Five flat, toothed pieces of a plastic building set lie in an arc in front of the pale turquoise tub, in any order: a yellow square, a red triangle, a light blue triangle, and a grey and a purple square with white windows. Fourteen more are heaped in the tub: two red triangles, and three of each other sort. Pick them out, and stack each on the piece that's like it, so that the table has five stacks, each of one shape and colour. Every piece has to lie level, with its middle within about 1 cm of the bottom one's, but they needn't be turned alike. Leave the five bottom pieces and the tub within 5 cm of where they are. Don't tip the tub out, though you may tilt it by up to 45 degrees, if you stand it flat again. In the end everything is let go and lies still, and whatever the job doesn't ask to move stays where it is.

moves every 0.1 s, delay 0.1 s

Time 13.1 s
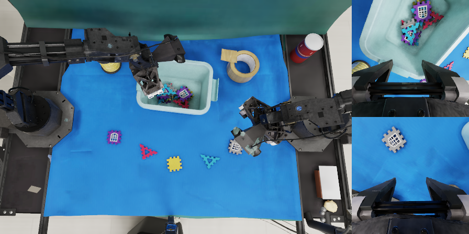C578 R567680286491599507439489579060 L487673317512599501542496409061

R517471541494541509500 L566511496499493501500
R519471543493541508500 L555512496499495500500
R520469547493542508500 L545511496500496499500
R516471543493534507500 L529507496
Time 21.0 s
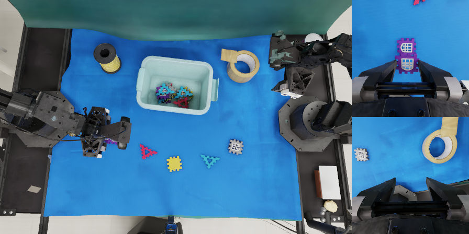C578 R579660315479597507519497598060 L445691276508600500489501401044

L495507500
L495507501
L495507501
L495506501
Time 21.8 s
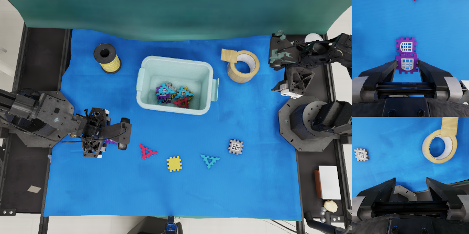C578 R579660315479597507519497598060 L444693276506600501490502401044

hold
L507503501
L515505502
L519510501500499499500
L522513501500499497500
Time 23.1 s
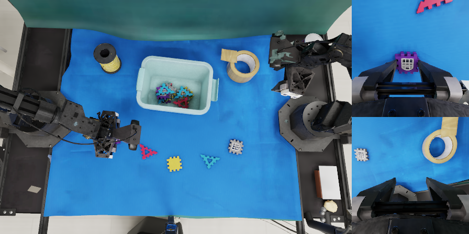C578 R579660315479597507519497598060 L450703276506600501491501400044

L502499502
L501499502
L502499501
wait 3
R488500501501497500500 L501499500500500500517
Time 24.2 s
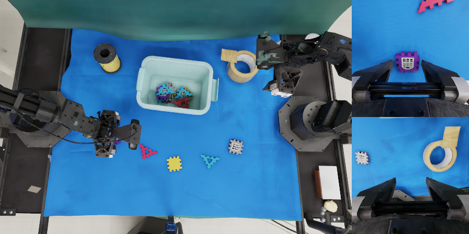C578 R569661316480598505510497599060 L450703277506600501491502400060

R428506503502472499500 L500479502500499499500
R428508503501470499500 L495464516500497497500
R428508502501468500500 L490454529500495496500
R428510502501467500500 L483452541500492495500
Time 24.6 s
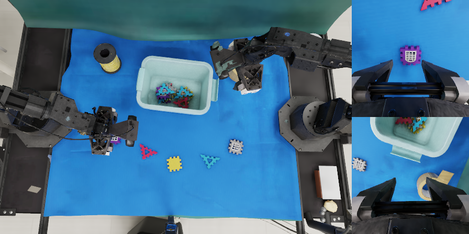C578 R544665318483598500474496597060 L448694280507600501492502400060

R429511501501467501500 L479455545500491495500
R431514501500468501500 L475460547500490496500
R432516500500469501500 L474462548500490496500
R435523501499472502500 L473464548500491497500
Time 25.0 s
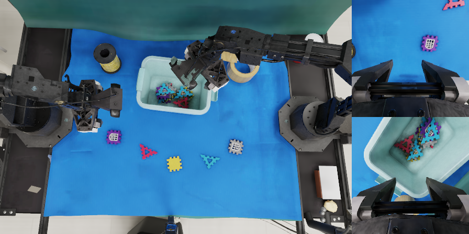C578 R520672320485599494438496578060 L443678296515599503502502400060

R438528499499473503500 L475463548499491496500
R454529499499479503500 L482466542499492496500
R467527498500485503500 L486471536499493497500
R482517498500491503500 L492479524499496498500
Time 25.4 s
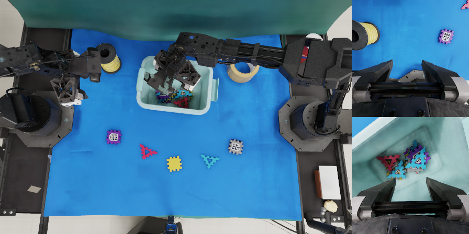C578 R501685321488599488417496556060 L434666312519598504511502401060

R489508496500495503500 L496485515
R494497496500497503500 L500491508
R495491496500499503500 L502495503
R496489496 L504497501
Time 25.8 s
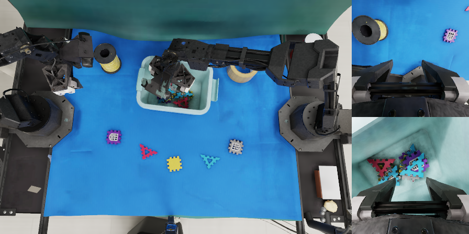C578 R499692321488598487414496551060 L431662317520598504514501401060

R496487496 L503497501
R497488497 L503497501
R497488497 L504497501
R497489497 L503499501
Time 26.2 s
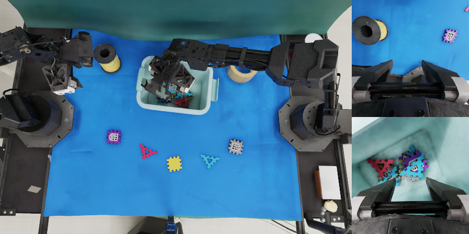C578 R498692321488598487414496551060 L432662317520598504514501401060

R498489498
R498490499
R499493500
R500496500
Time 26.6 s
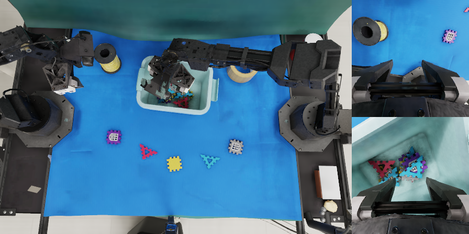C578 R498690320486598487414495551060 L432662317520598503514501401060

hold
hold
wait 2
R500503499499500498500
R500506499498500496500
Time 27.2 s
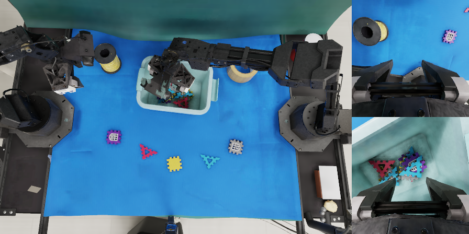C578 R498689320486598487414494551060 L432662317520598503514501401060

R499511499498500495500
R499518499498500495500
R501519499499500496500
R501517499
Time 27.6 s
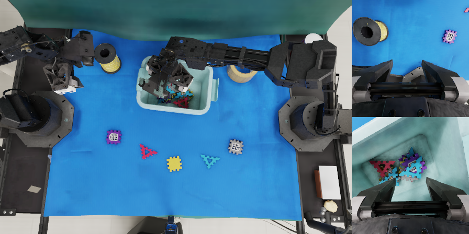C578 R497690320489598486413497550060 L432662317520598503514501401060

R501513499
R501511500
R502510500
R502510500
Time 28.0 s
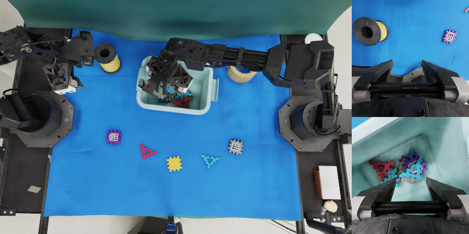C578 R497691320490598486413498550060 L432662317520598503514501401060

R501507500
R501505500
R501503500
hold
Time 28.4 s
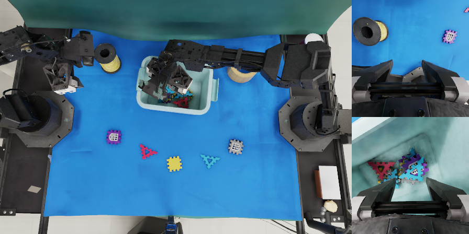C578 R497693320491598485414499550060 L432662317520598503514501401060

hold
R500505500
R501510500
R501511499
R502510498
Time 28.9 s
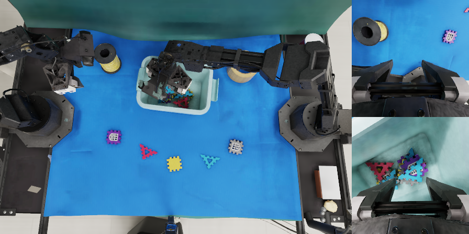C578 R497694320490598486414499550060 L432662317520598503514501401060

R503507498
R503505499
R503504499
R503503499
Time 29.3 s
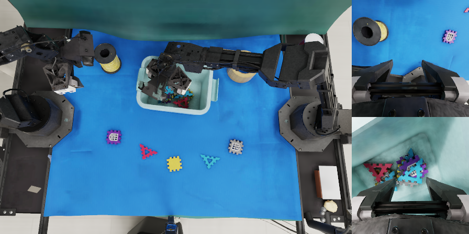C578 R497696320490598486414499551060 L432662317520598503514501401060

R503503499
R503503499
R502502499
R502501499
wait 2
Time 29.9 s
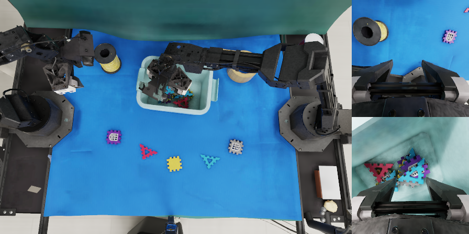C578 R497697320491599486414500551060 L432662317520598503514501401060

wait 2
R500499500499500501494
R500500500499500501494
R500499501500500500488
R499498502500501500488
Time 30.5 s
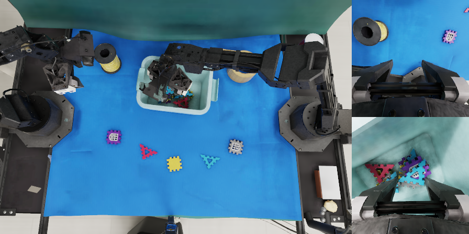C578 R497697319491598485414500550054 L432662317520598503514501401060

R499498502500501500488
R499498501500500500488
R499498502501500501494
R498498503501500501494
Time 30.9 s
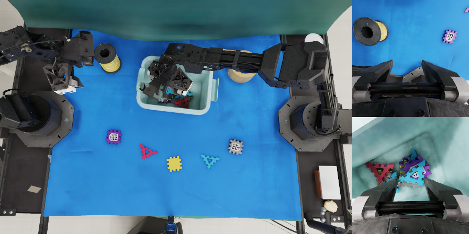C578 R498697319491598484414500550052 L432662317520598503514501401060

R499498502500500501494
R499499501500500500504
hold
hold
hold
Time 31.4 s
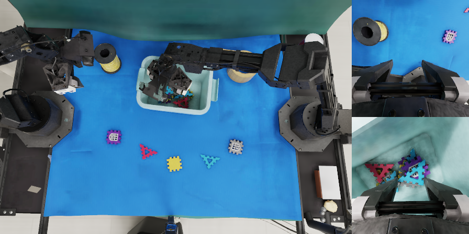C578 R497697320491598485413500550052 L432662317520598504514501401060

hold
R501490500
R500478500
R503456496501512499500
R504437490502524498500
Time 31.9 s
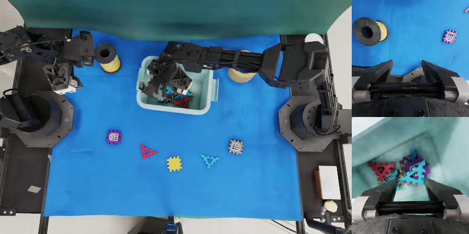C578 R498694320493599484415502552052 L432662317520598504514501401060

R509435476503533496500
R513443463503536495500
R517459454503537495500
R521472451503538495500
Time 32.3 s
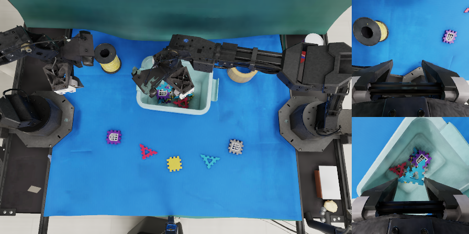C578 R501674312492599490445504583052 L432662318520598504514501401060

R523484453504539495500
R522489455504539496500
R522494456504539497500
R522498457504539497500
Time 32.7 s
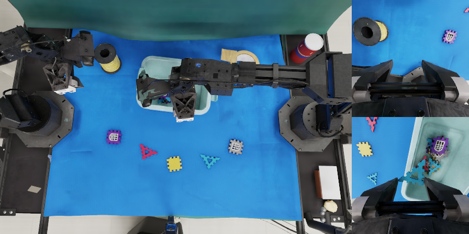C578 R508668296495600496494503600052 L432662318520598504514501401060

R521502458504539497500
R521505458504538498500
R521508459505539499500
R521509459505539500500
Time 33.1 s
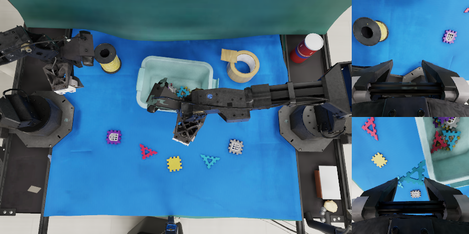C578 R514668281498600501546500589052 L432662318520598504514501401060

R521513459506539500500
R522515459506538500500
R522520459506538501500
R523524459506538501500
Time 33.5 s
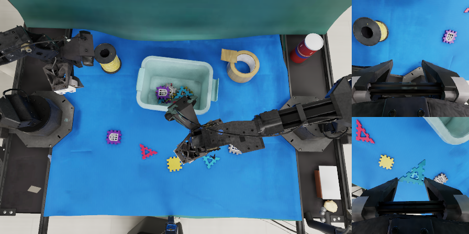C578 R521672266500600506584496554052 L432662318520598504514501401060

R523532459506539502500
R523540459506538502500
R519546469506530501500
R515548479506523500500
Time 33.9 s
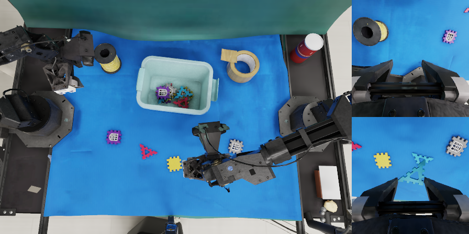C578 R527681250501600510600499505052 L432662318520598504514501401060

R510539491505514499500
R507530499504508499500
R506519503503503498500
R506513503503501498500
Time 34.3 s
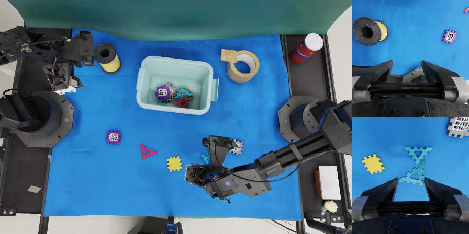C578 R529690245501599512599500486052 L432662318520598504514501401060

R506510503503499498500
R506509503502499498500
R506509504502499498500
R506508503502499498500
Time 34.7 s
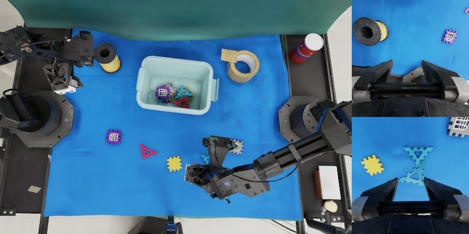C578 R529691246501599512599500486052 L432662318520598504514501401060

R505507502502499498500
R503504501
R502502501
hold
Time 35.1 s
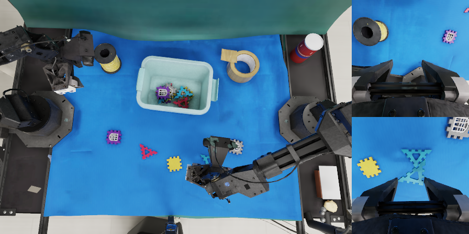C578 R530693246503599514599499486052 L432662318520598504514501401060

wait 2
R501501508500503500500
R503503515500507500500
R502503520500515500500
R500502524499523500500
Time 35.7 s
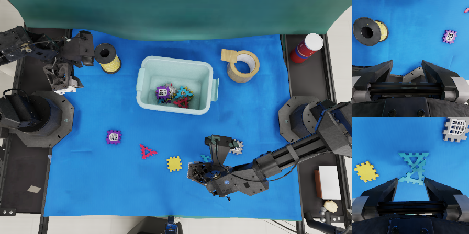C578 R532695248505599514598498482052 L432662318520598504514501401060

R500504520499524500500
R500508514499523500500
R499511507499514500500
R500515504500506500500
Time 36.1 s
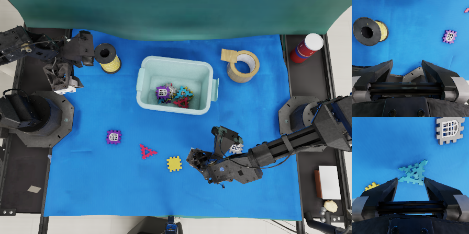C578 R532698255509599512590497457052 L432662318520598504514501401060

R500513502
R500509502
R499504502
R500502502
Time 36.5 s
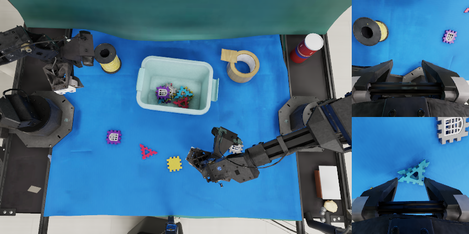C578 R532702255509599512589497455052 L432662318520598504514501401060

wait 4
R500501502
hold
R500499501500501500514
R500499501500501500510
